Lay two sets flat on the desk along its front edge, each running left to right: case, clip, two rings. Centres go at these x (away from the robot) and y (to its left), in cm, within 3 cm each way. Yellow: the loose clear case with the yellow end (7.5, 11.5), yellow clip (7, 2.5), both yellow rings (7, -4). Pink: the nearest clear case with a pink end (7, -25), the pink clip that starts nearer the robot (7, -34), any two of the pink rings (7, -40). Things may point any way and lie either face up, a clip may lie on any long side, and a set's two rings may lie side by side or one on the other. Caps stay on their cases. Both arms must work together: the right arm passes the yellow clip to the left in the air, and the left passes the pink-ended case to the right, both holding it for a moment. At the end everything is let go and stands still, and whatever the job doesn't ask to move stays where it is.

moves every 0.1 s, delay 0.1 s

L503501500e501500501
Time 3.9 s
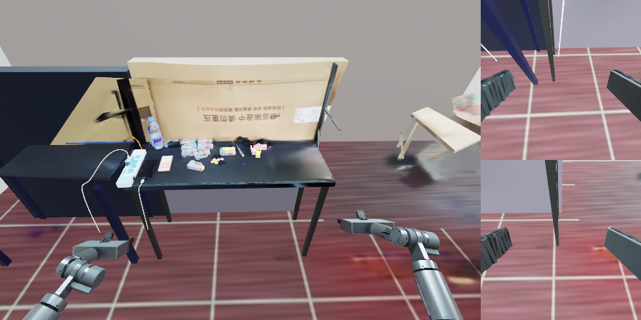C537 R622707414499569573600501501096e630668278 L369720397503567575600498498096e364670259 E500537

L513502498498503501500e505500504
L527504496495506502500e511501508
L540504495493509503500e516501512
L552503493491513503500e520501515
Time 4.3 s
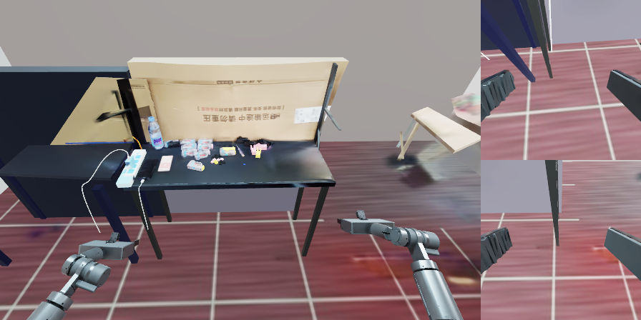C537 R622707414499569573600501501096e630668278 L378721395506571570600501492096e367670261 E500537

L562501490490516504500e524500518
L568496486490519505500e527499519
L575492481490522505500e529497521
L579486477490525505500e532496522
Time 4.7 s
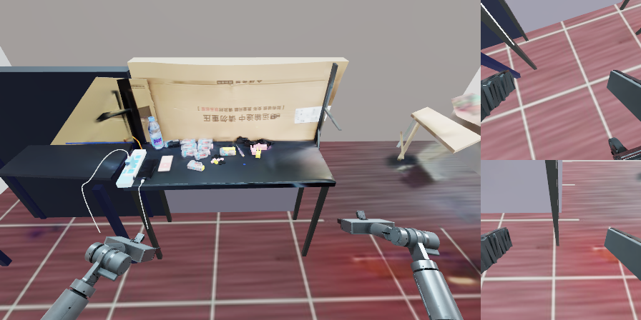C537 R622707414499569573600501501096e630668278 L405722389517582555594504465096e378670269 E500537

L579480472490529506500e534493524
L575474469492531506500e533492523
L569470465493532506500e533490522
L563466461494534507500e534488522
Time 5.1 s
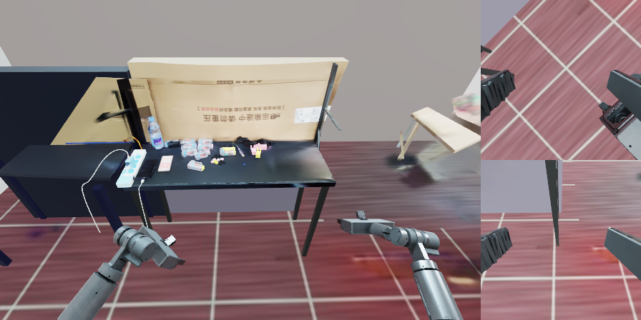C537 R622707414498569573600501501096e630668278 L438713375528591531568504427096e392667278 E500537

L555463461495534507500e533486521
L546461461496533506500e532485520
L537462464498532506500e528485518
L528464467498530506500e526485516
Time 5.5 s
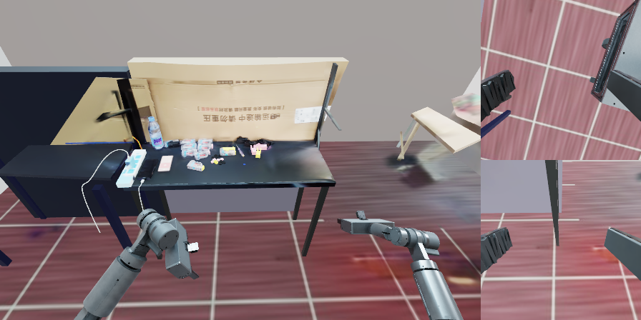C537 R622707414498569573600501501096e630668278 L459698357528596509522503402096e405661287 E500537

L520467471499526506500e523485514
L515471475500523505500e520487511
L509477482500518504500e516489509
L506482487500513503500e512491507
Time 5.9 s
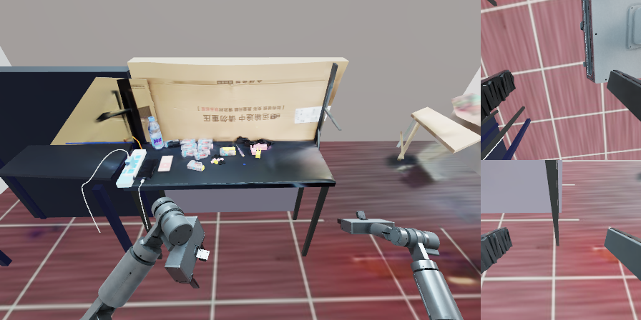C537 R622707414498569573600501501096e630668278 L467685345520598497483501401096e414655292 E500537

L504490493500508502500e507495504
L501496498e503498502
L500499500
hold
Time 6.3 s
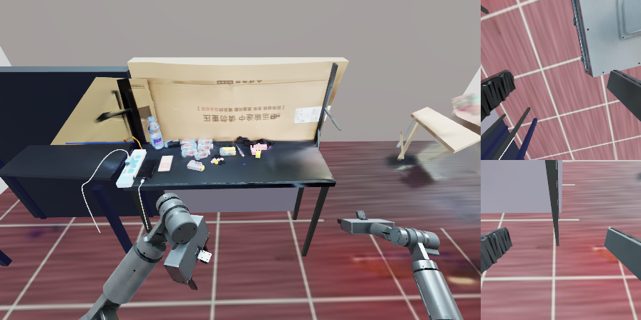C537 R622707414498569573600501501096e629668278 L468681342517599496474500404096e417653294 E500537

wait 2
R493501498499500500500e496500500
R475502491496499500500e485501500
R453502482493498500500e470501500
R437498474491498500500e458501499
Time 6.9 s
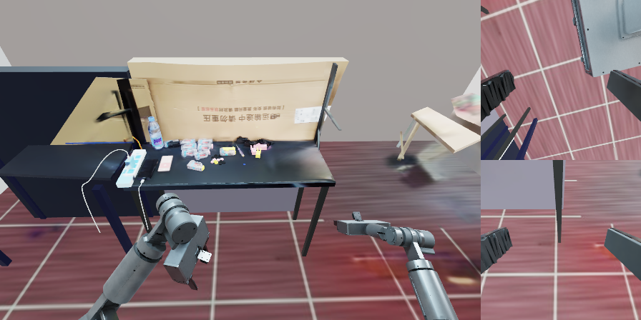C537 R615708410498572569600501502096e624668278 L468681342517599496474500404096e417653294 E500537

R427491467489498500500e448498499
R424482462489500499500e442494498
R428472458490503499500e439490497
R436465456491505500500e441487495
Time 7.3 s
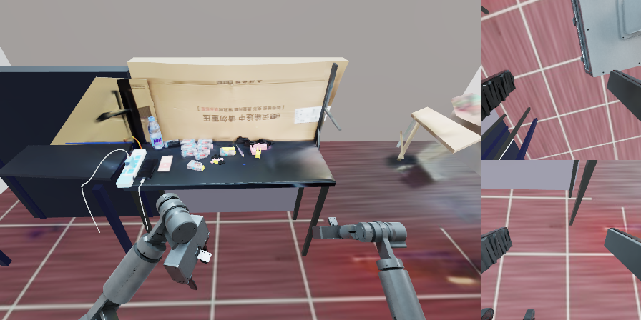C537 R586703395500583556600499501096e603666277 L468681342517599496474500404096e417653294 E500537

R444459455491506501500e443483494
R455459458493507501500e450482494
R465463463495507501500e459483493
R475470470496506502500e469486494
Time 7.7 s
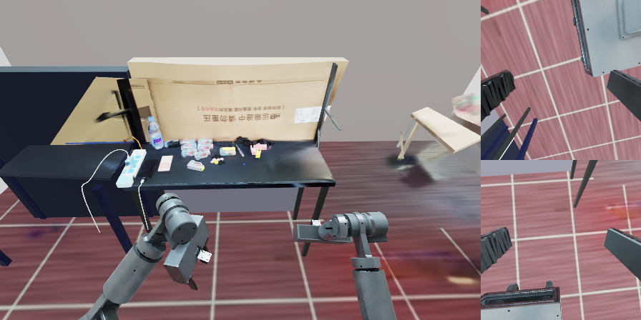C537 R565687375505589545600499491096e581660275 L468681342517599496474500404096e417653294 E500537

R486482484498504501500e483492497
R494493495e494497499
R498498499
hold
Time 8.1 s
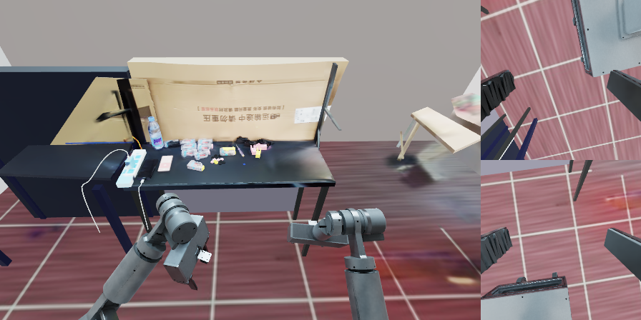C537 R559681369506591542599499486096e573657274 L468681342517599496474500404096e417653294 E500537

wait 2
B505501499
B510503499
B515504499
B518505499
B520506499
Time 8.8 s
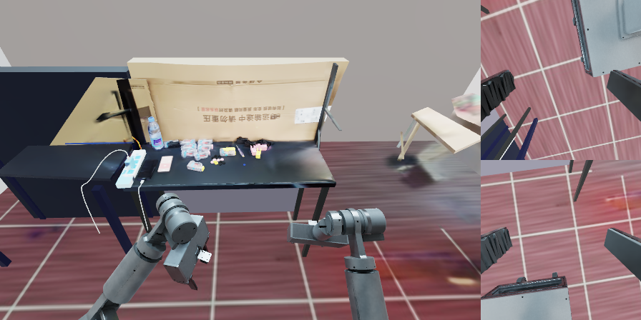C538 R561683369506591542599500486096e575659274 L470683342517599496474500404096e419656294 E500537

B520507499
B520507499
B521507499
B521507499
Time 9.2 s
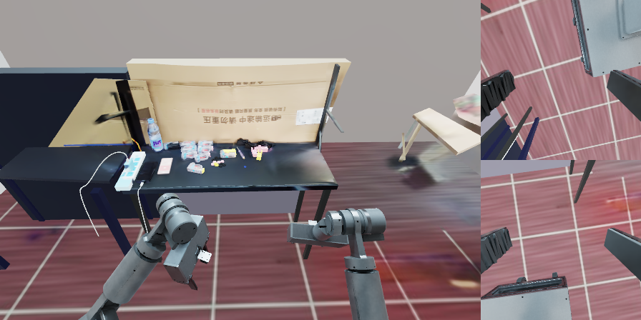C538 R558684368507591542599500485096e571660272 L467684342517599495472500404096e415657295 E500537

B521507498
B521507498
B520507499
B520507499
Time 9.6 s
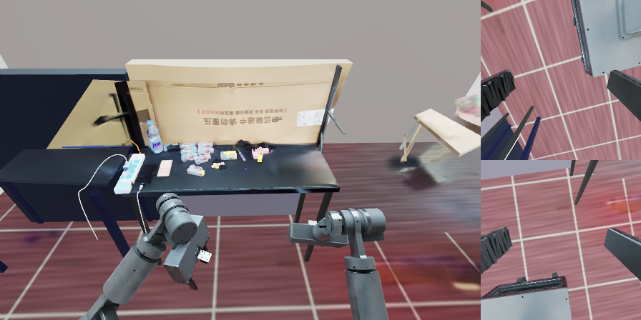C537 R560684369506591542599500486096e574660273 L469684342517599495473500404096e418656294 E500537

B520507499
B520507499
B521507499
B521507498
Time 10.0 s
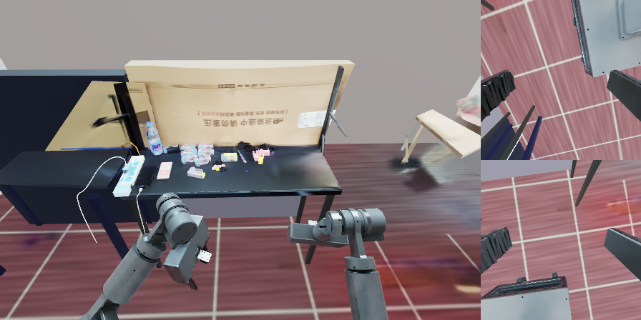C538 R559683367507591542599500486096e573659271 L468683340517599495473500404096e417656293 E500537

B521507498
B521507498
B520507499
B520508499
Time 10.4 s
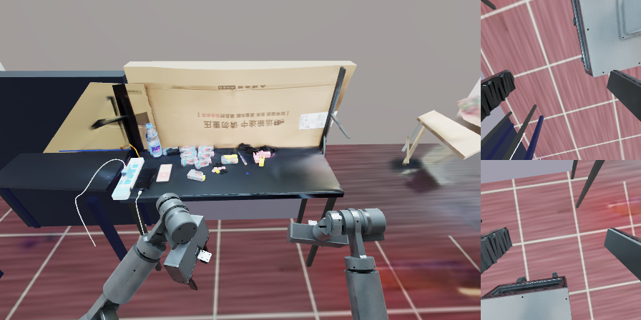C537 R560683370506591542599500487096e575659275 L469683343517599496474500403096e418656295 E500537

B520508499
B520507499
B521507499
B521507498
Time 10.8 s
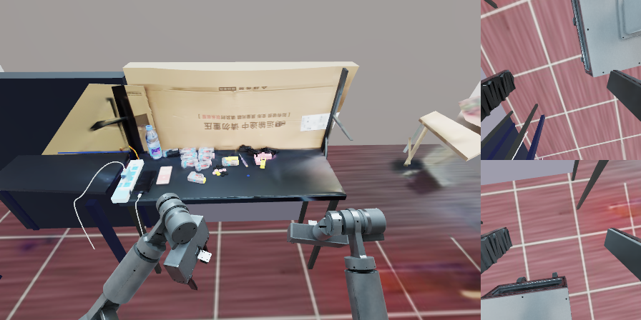C537 R558680368506591542599500487096e572656272 L467680341517599496474500403096e416653292 E500537

B521507499
B521507498
B520507498
B520507499
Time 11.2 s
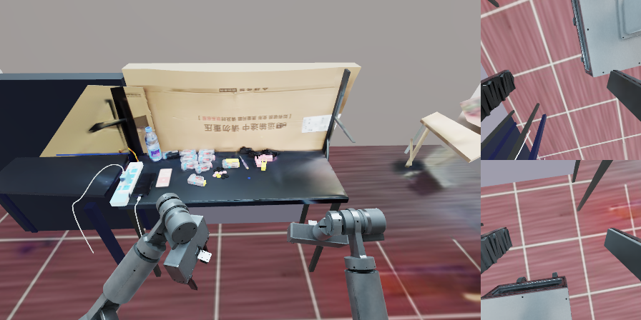C537 R561684372506591542599500486096e575660277 L470684346517599495473500404096e419657298 E500537

B520507499
B520507499
B521507499
B521507499
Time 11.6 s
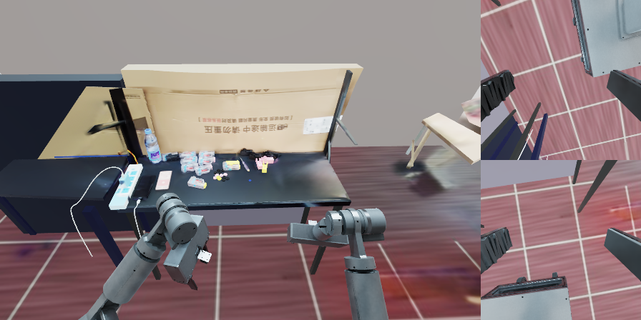C537 R560681366506591542599500487096e574657271 L469681339517599496474500403096e418654291 E500537

B521507499
B521507498
B520507498
B520507498
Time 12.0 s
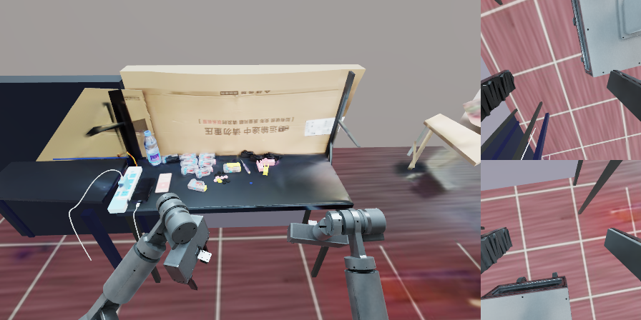C536 R563680370506591542599500486096e577656274 L472680343517599495473500404096e420652296 E500537

B520507499
B520507499
B521507499
B521507499
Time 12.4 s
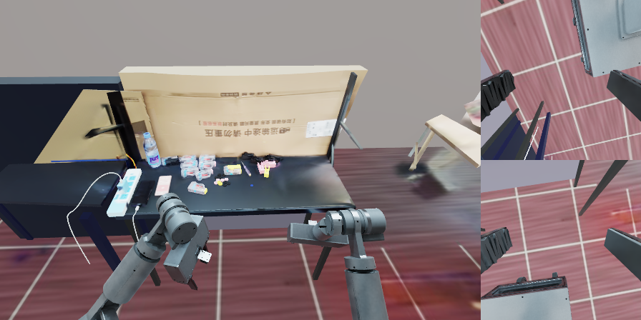C537 R560678372506591542599500486096e574654277 L469678345517599496474500404096e418650297 E500537

B521508498
B521508499
B520508498
B520507499
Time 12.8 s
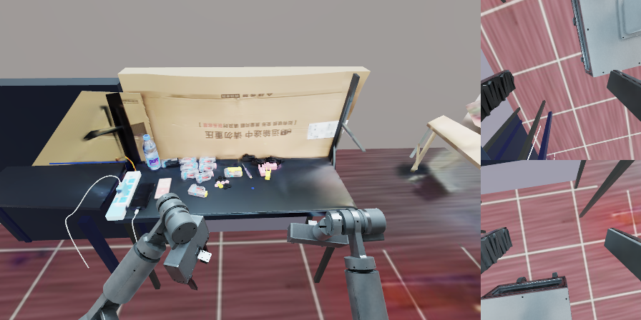C537 R558685371506591542599500486096e571661276 L466685345517599495473500404096e415657297 E500537

B520507499
B520507499
B520507498
B521507498
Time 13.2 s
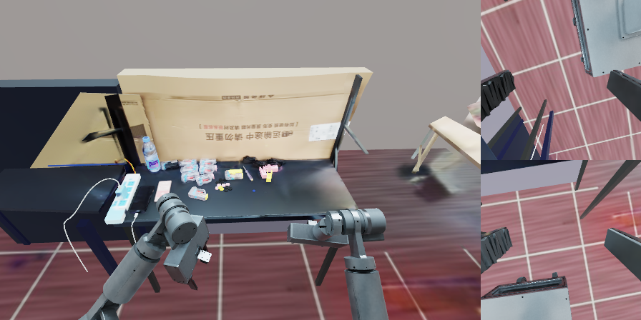C537 R564684369506591542599500486096e578660274 L472684342517599495473500404096e421657295 E500537

B521507499
B521507499
B521507499
B520507499
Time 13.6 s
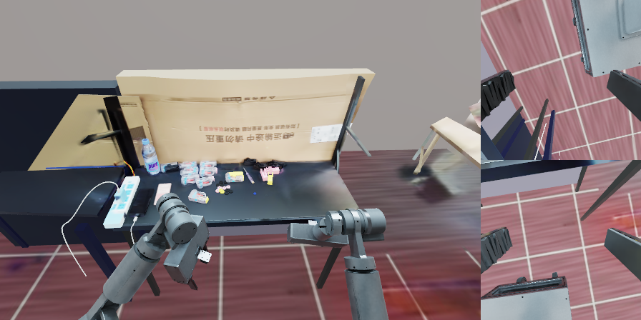C537 R561682369507591542599500486096e574658273 L469682342517599495473500404096e418655295 E500537

B520507499
B520507498
B520507498
B521507499
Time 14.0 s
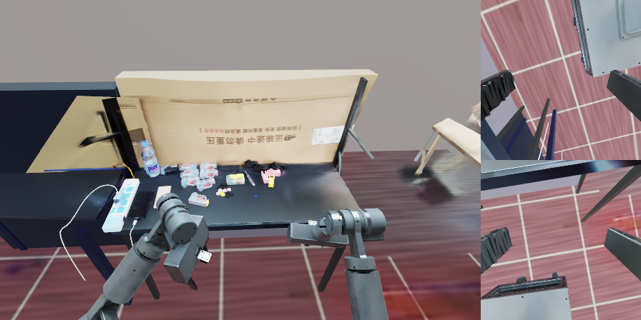C537 R561683370506591542599500486096e575659274 L469683343517599496474500404096e419656295 E500537

B521507499
B521507499
B521507499
B520507498
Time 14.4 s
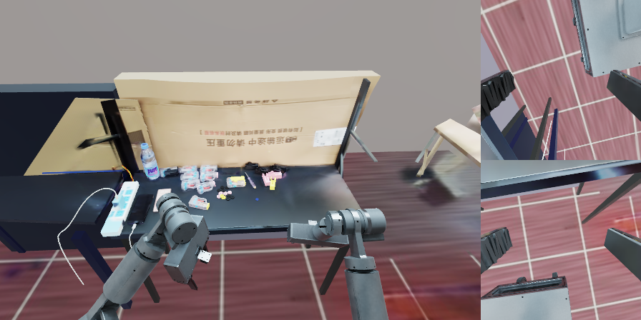C538 R558686366506591542599500486096e571662270 L466686339517599495473500404096e415659292 E500537

B520507498
B520507498
B520507499
B521507499
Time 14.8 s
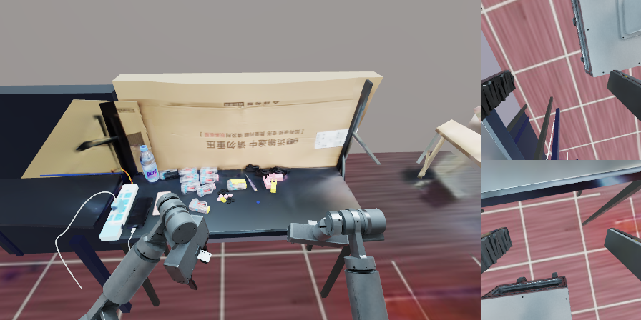C537 R561686373506591542599500486096e574662278 L469686347517599495473500404096e418658299 E500537

B521507499
B521507499
B521507499
B520507498
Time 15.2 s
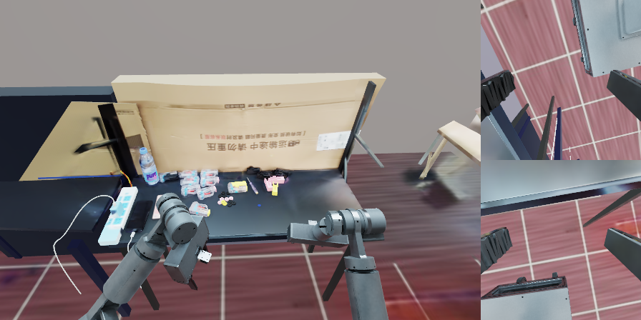C538 R560685372506591542599500487096e575661277 L469685344517599496474500403096e418657296 E500537

B520508498
B520508499
B520507499
B521507499
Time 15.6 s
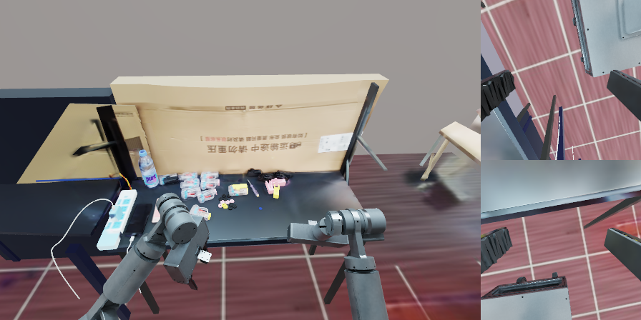C537 R561682368507591542599500485096e574658272 L469682342517599495473500404096e418654294 E500537

B521507499
B521507498
B521507498
B520507499
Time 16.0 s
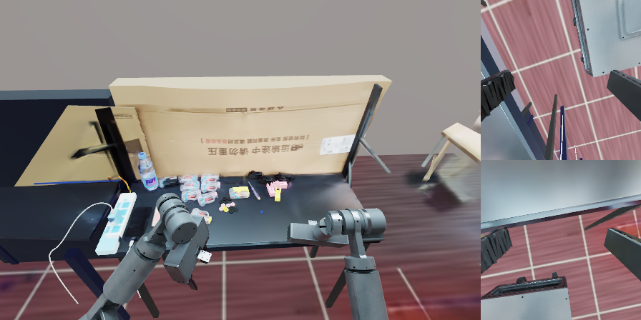C538 R565682367506591542599500486096e579658272 L474682341517598496474500404096e423655293 E500537

B520507499
B520507499
B520507499
B520507498
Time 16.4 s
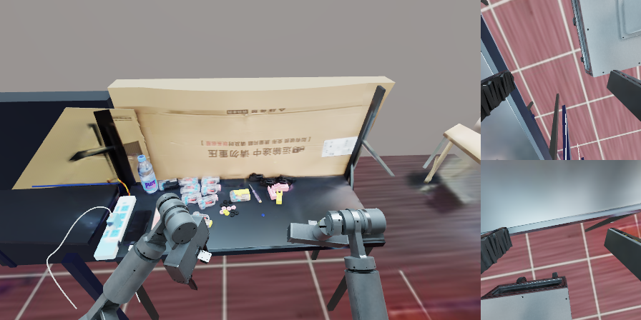C537 R561689370506591542599500487096e576665274 L470689342517598496474500403096e420661294 E500537

B521507498
B521507499
B521507499
B521507499
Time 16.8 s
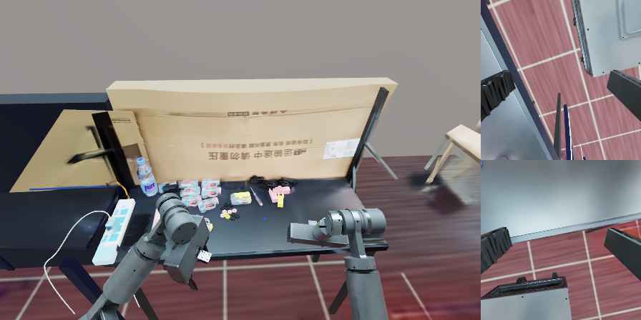C537 R560682370506591542599500486096e574658275 L469682344517598495473500404096e418655296 E500537

B520508499
B520508499
B520507498
B520507498
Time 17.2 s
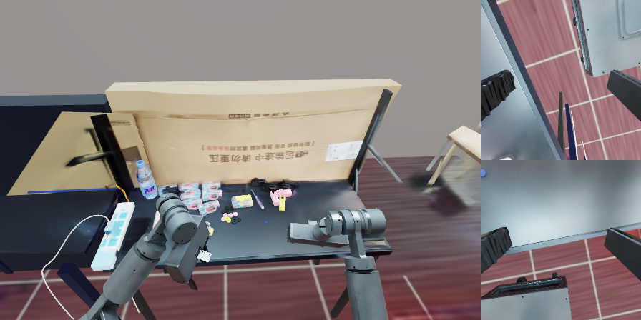C537 R564686372507591542599500485096e577662277 L472687346517598495473500404096e421659298 E500537

B520507498
B521507499
B521507499
B521507499
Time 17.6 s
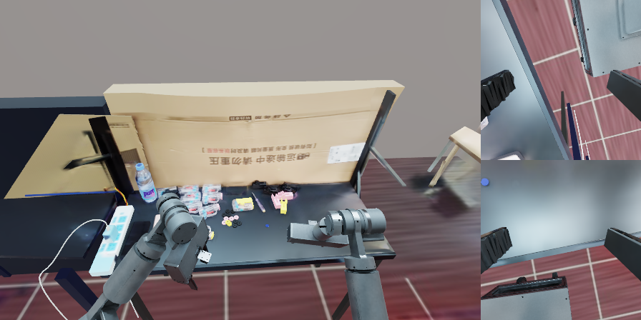C537 R561683371506591542599500487096e575659276 L469683343517598496474500403096e419656295 E500537

B521507499
B520507499
B520507499
B520507498
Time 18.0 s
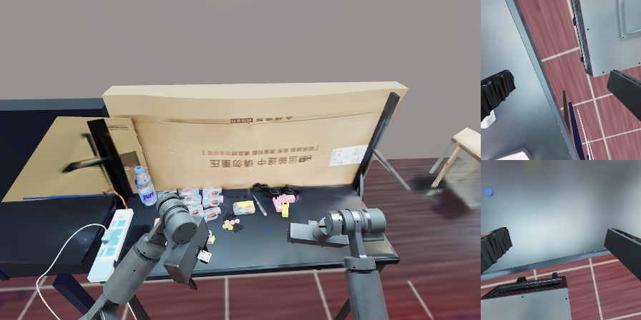C537 R561680365506591542599500486096e575656269 L470680338517598495473500404096e419652290 E500537

B520507499
B521507498
B521507499
B521507499
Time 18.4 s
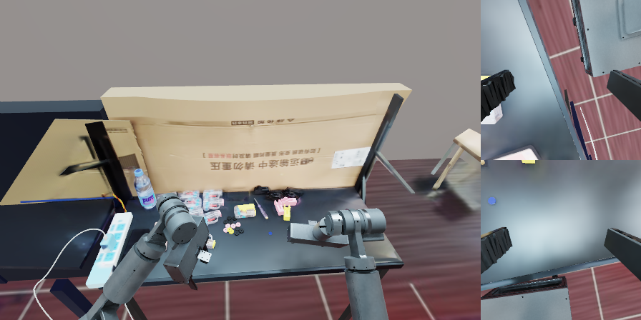C537 R560688365506591542599500486096e574664269 L469688338517598495473500404096e418660291 E500537

B520507499
B520508498
B520508498
B520508499
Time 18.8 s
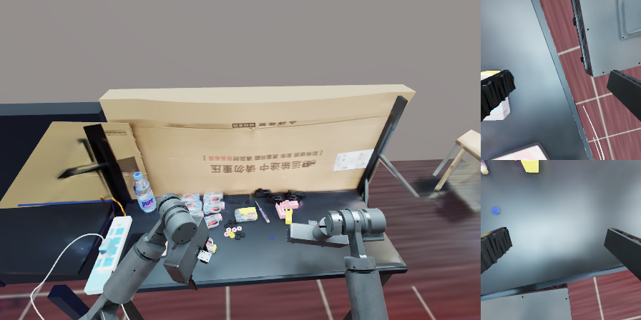C538 R558681373506591542599500487096e572657278 L467681345517598496474500403096e416653297 E500537

B521507499
B521507499
B521507498
B521507498
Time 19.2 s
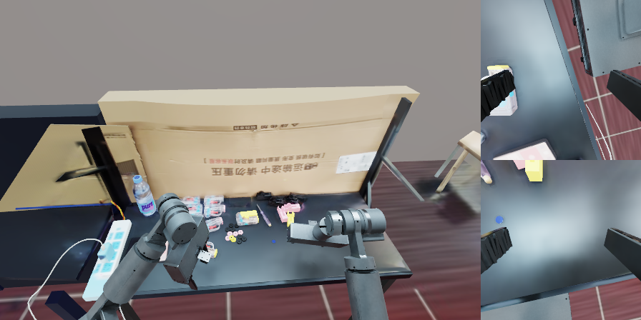C537 R562685370506591542599500486096e575661275 L470685344517598495473500404096e419658296 E500537

B520507499
B520507499
B520507499
B520507498
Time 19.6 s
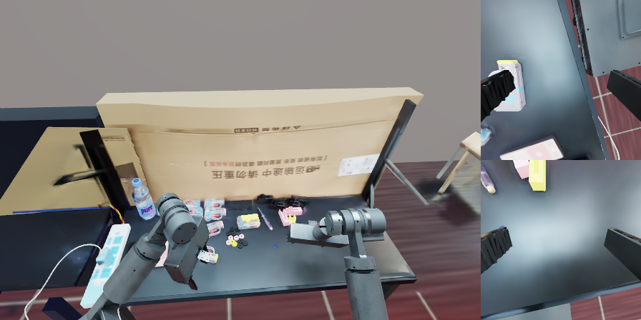C537 R565682370506591542599500487096e580658275 L474682343517598496474500403096e424654295 E500537

B521507498
B521507499
B521507499
B521507499
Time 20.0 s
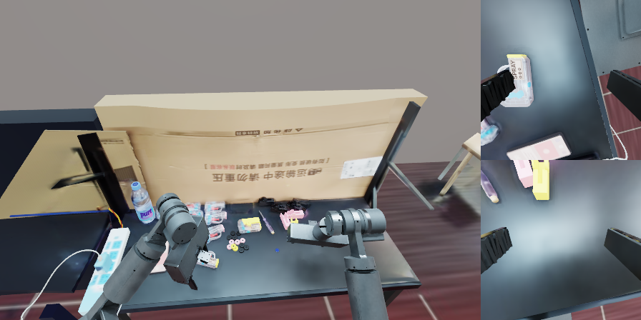C537 R556684369506591542599500486096e570660273 L465685342517598495473500404096e414657294 E500537

B520507499
B520507499
B520507498
B520507498
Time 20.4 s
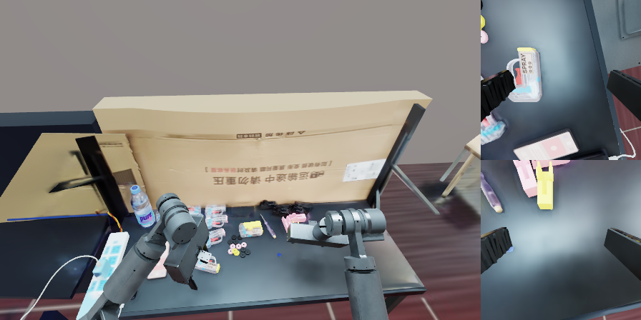C538 R558681368507591542599500486096e571657272 L467681341517598495473500404096e415654294 E500537

B521507499
B521508499
B521508499
B520508498
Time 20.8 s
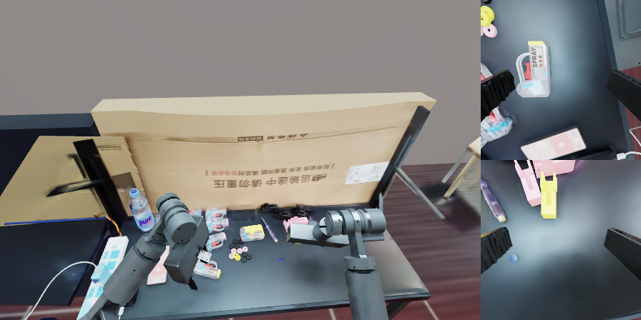C536 R562682371506591542599500486096e576658275 L470682344517598496474500404096e419654296 E500537

B520507498
B520507499
B520507499
B521507499
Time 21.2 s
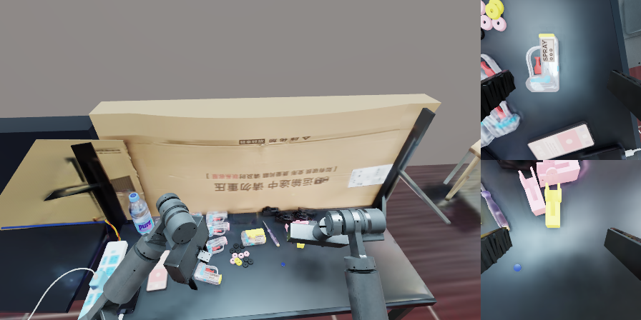C537 R561681369506591542599500487096e575657274 L469681342517598496474500403096e419654294 E500537

B521507499
B521507498
B520507499
B520507499
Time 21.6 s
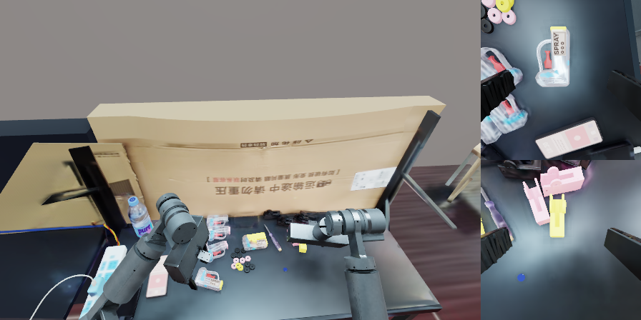C538 R559682365507591542599500485096e572658270 L467682339517598495473500404096e416655292 E500537

B515506499
B511504499
B506503499
hold
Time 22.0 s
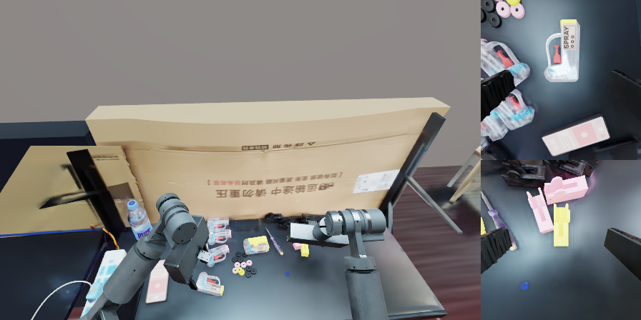C537 R562684369506591542599500486096e576660274 L470684342517598496474500404096e420657294 E500537

hold
hold
hold
R500500500500500500460 L500500500500500500473
R500500500500500500460 L500500500500500500473
